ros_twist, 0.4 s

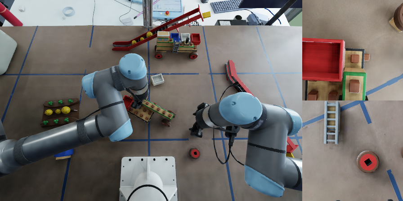R 271 -214 107, 4 5 -100, -93 37 -2, 72. L 390 27 75, -2 -3 -100, 85 -52 0, 32. Camera 184 -5 699, 32 -2 -95, -3 -100 1

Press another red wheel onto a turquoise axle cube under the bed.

right_twist: {linear: {x: -0.025, y: -0.023, z: -0.036}, angular: {x: -0.03, y: 0.01, z: 0.06}}
right_gripper: {position: 0.072}
left_twist: {linear: {x: 0.000, y: 0.000, z: 0.000}, angular: {x: 0.00, y: 0.00, z: 0.00}}
left_gripper: {position: 0.000}
